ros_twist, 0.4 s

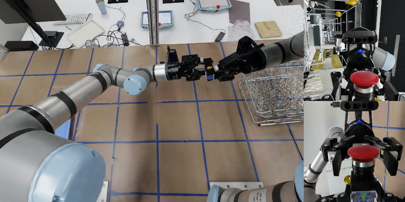R 508 -210 353, -16 95 -29, -3 -29 -96, 38. L 547 -216 352, -10 -95 29, 3 28 96, 69. Camera 202 -14 811, 41 5 -91, 0 -100 -5

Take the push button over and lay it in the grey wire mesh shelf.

right_twist: {linear: {x: -0.003, y: -0.014, z: 0.005}, angular: {x: 0.00, y: 0.00, z: 0.00}}
right_gripper: {position: 0.000}
left_twist: {linear: {x: 0.003, y: 0.012, z: -0.004}, angular: {x: 0.00, y: 0.01, z: 0.00}}
left_gripper: {position: 0.088}
